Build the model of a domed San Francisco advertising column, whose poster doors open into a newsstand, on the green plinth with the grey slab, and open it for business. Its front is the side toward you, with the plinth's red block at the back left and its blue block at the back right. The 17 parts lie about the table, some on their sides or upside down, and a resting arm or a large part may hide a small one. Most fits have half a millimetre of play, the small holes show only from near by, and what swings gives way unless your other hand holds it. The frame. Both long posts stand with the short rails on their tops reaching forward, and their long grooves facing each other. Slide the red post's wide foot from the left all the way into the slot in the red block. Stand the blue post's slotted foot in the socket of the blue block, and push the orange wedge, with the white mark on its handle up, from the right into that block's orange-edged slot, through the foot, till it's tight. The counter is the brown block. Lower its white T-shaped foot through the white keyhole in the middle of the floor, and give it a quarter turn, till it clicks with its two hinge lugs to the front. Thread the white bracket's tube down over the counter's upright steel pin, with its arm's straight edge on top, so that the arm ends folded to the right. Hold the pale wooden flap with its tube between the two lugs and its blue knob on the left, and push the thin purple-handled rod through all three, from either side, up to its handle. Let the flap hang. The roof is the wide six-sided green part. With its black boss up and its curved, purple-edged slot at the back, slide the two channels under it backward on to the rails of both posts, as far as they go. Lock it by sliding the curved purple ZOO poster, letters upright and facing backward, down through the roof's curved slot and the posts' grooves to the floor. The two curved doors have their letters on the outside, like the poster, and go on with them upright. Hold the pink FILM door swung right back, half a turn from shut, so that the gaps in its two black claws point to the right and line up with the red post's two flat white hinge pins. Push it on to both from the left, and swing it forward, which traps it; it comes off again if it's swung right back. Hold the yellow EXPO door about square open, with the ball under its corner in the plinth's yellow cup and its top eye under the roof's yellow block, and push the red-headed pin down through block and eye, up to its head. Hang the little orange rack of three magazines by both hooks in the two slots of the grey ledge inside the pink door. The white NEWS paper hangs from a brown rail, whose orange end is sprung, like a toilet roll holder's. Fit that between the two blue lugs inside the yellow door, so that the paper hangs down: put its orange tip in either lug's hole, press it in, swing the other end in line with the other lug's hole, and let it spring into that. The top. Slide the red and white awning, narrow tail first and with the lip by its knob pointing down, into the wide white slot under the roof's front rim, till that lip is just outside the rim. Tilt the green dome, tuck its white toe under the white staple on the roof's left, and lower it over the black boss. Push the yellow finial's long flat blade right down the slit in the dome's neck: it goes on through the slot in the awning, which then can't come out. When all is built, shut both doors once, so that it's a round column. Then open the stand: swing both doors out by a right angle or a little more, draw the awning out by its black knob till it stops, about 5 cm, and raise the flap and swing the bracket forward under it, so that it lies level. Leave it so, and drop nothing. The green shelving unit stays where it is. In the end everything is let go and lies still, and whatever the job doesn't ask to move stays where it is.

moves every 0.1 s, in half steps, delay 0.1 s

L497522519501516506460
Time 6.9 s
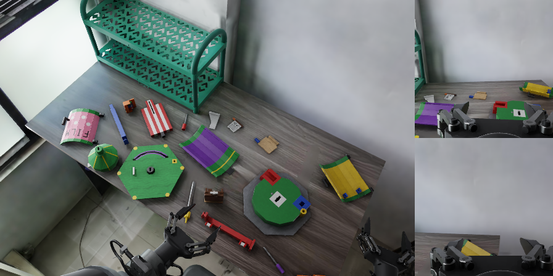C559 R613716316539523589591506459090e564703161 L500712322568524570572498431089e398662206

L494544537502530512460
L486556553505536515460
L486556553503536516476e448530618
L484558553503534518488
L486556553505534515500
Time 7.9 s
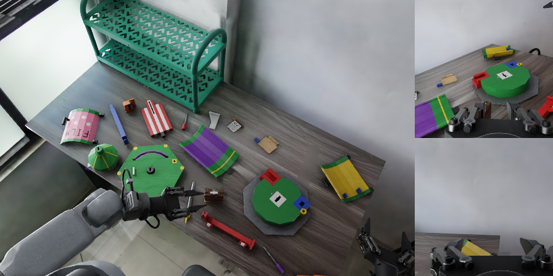C559 R613716316539523589591506459090e564703161 L497737342589542520517511402036e383671257

L493522521501510506500
L495518517501510504500
L498518512501512504500
L495516519501510504500
L496516513501510504500
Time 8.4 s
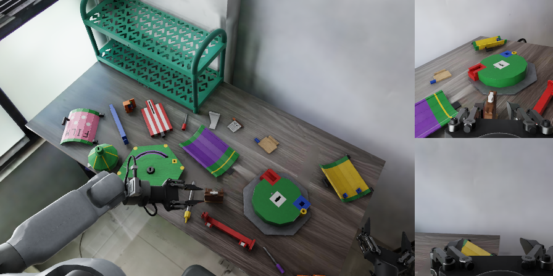C559 R613716316539523589591506459090e564703161 L496742346589545511506512401036e384672268

L496514513501508504500
L496512513501506504500
L498512512501508504500
L498512511501508504500
L497506509
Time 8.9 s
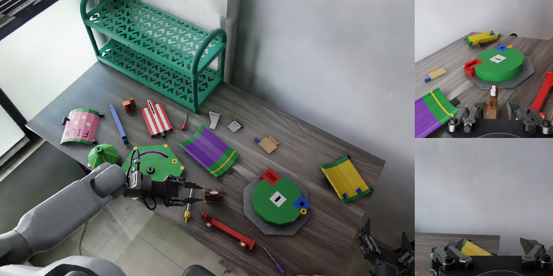C559 R613716316539523589591506459090e564703161 L496745349588548505498513401036e385673274

L499502504
hold
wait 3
L521514503502506500500
L537524504502510500500
L539522504502508498500
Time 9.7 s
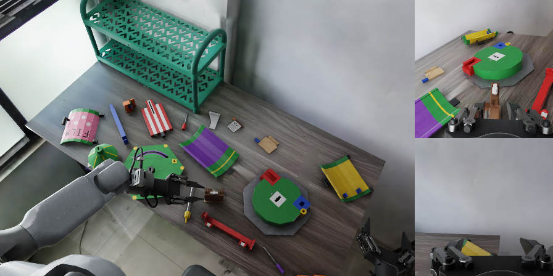C559 R613716316539523589591506459090e564703161 L498747349587549502495513401036e387675277

L531518505502506498500
L521514503
L519510503500502500500
L516510499
L516508499
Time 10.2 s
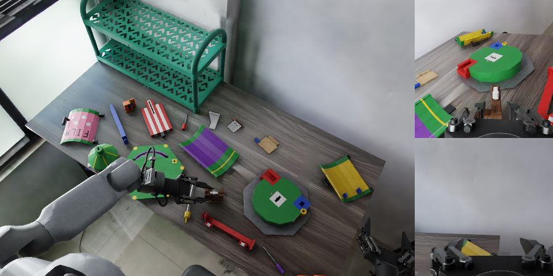C559 R613716316539523589591506459090e564703161 L505751350588548499491515402036e392680280

L514508500
L514508502
L514508502
L512506500
L508504501
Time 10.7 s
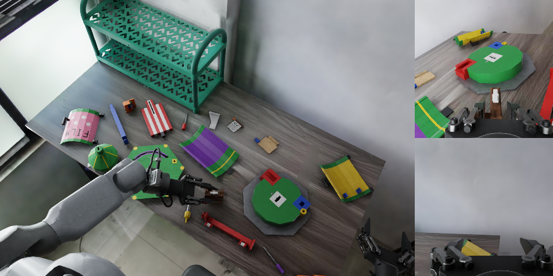C559 R613716316539523589591506459090e564703161 L508753350588548499490514401036e394682281

hold
hold
hold
hold
L500500500500502500463
L500500500500502500463
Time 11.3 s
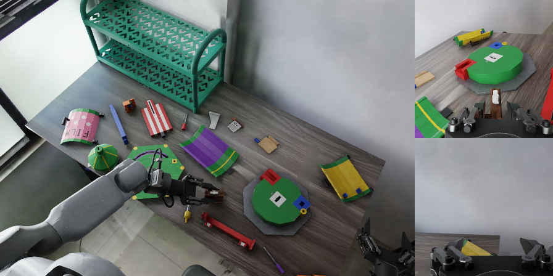C559 R613716316539523589591506459090e564703161 L508754350588548498490514401030e395683281

L500498500500500500476
L500498500500500500485
L500498498500500500485
L500500498500500500485
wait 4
R470504501504496499489 L504470497
R440508504506490499489 L508440497
R423518502504488501492 L510424498
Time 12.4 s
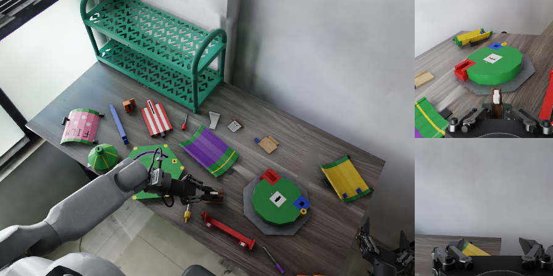C559 R608716316536521591592506462081e563702160 L509749350587549498491513401016e394682281

R427516502506488501500 L530442485498498498490
R426514504508488501500 L552460473496496501490
R427518502506488501500 L563466465494498499490
R425518502506488501500 L566462467496498499490
R425518502506488501500 L564462471496496499490
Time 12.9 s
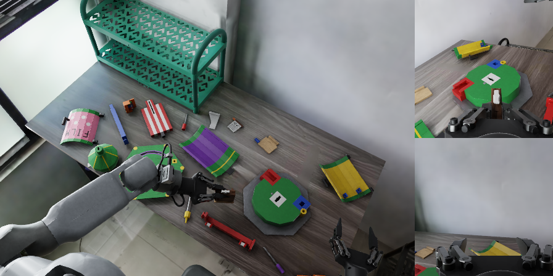C559 R592718317528514595595508471080e560700156 L518739346587550499494510401016e393681281

R425518502506486501500 L566462467496496499490
R427518502508486501500 L564464469496496501490
R427518502508486501500 L566462469496496499490
R427520502508486501500 L564460469496496499490
R425516502508486501500 L564462469494496499490
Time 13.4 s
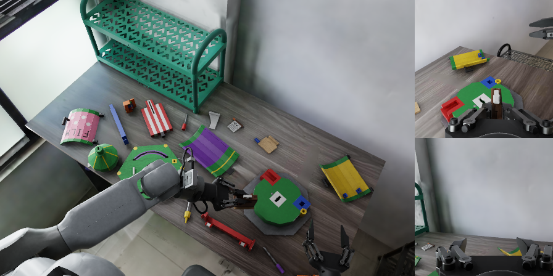C559 R575721317516506598598510483080e558699154 L533732339586551502499505400016e399687282

R425518502506486499500 L566460469496498499490
R427516502508488499500 L564464469496498499490
R428516504508488501500 L538476482
R426518504506488501500 L513486494e499494516
R432512505506490501500 L502496502e491486518
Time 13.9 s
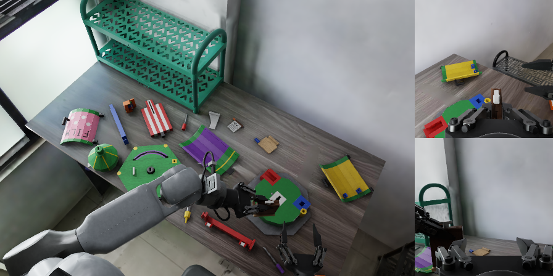C559 R557724318505499600599509495080e556700154 L545725332586551502502501400016e406693283

R456508503504492501500
R466506501502494500500 L502496500
R468504503504496499500
R466504503504496501500
R472506502502496500500 Le491486518
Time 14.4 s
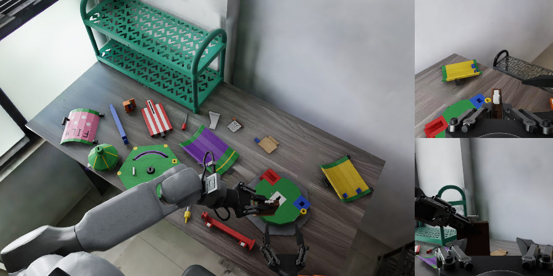C559 R546726318499494600600510502080e554701156 L545725332586551502501501400016e405691285

R476504502 Le489482520
R480502501502496500500
R482502501e513502506
R484502503502498502500e515502506
R482502501502496500500 Le492486515
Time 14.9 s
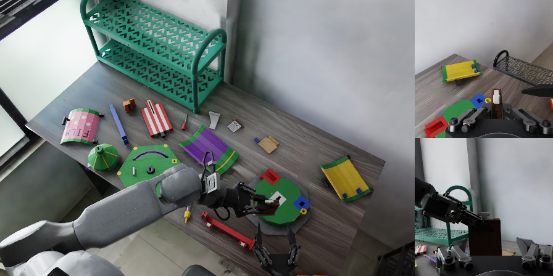C559 R541727318496493600599509504080e554702157 L545725333586551502501501400016e404689288

R488504500 Le491484518
R494502501
hold
hold
hold
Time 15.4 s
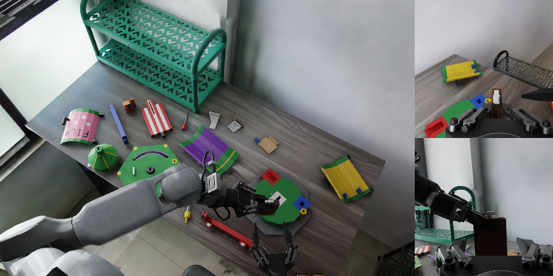C559 R539727318495492600599509505080e554703158 L545725333586551502501501400016e403687289

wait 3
R497502521
R496502537
R498498537502500498500
R497496531
R499500529
R498498527e518510525
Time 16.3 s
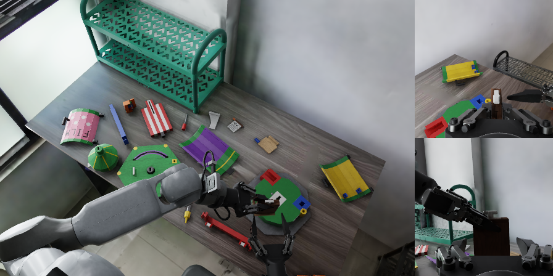C559 R539728325495493600600508506080e554705163 L545725333586551502501501400016e403687289

R499498518e523506519
R496498515
R500502514
R501500516
R499498516
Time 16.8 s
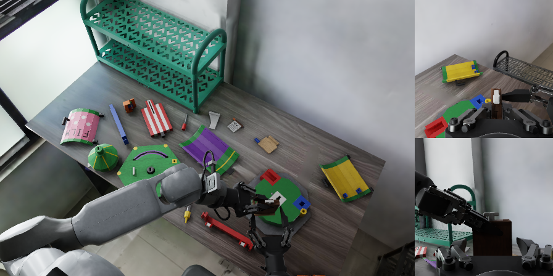C559 R538728330495492600600507506080e557707167 L545725333586551502501501400016e403687289

R498498512e518504513
R499500506e520502509
hold
hold
hold
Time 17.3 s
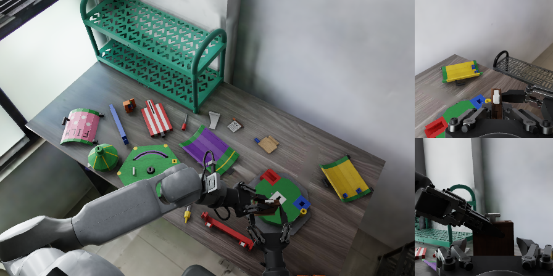C559 R538727332495492600600508506080e558708170 L545725333586551502501501400016e403687289

hold
R502500500500500498460
R502500500500500498460
R500500500500500500460
R498498500500500500460
R498498500500500500460
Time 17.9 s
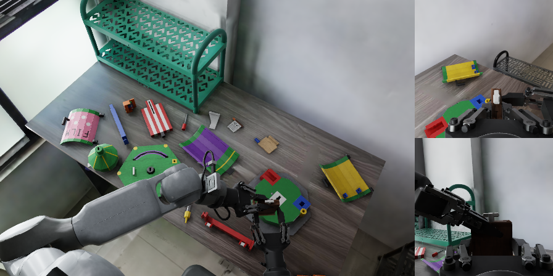C559 R538728332495492600600507505060e559708170 L545725333586551502501501400016e403687289

R498498500500500500460
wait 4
L500502500500500500514
L500502500500500500511
L500502500500500502509
hold
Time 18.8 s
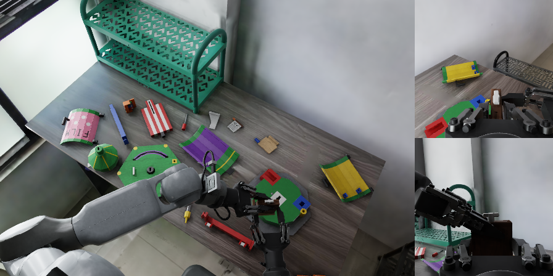C559 R538727332495492600600507505060e559708170 L545725333586551502501501400025e402687289

hold
hold
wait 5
L475484498
L449468496
L459476497
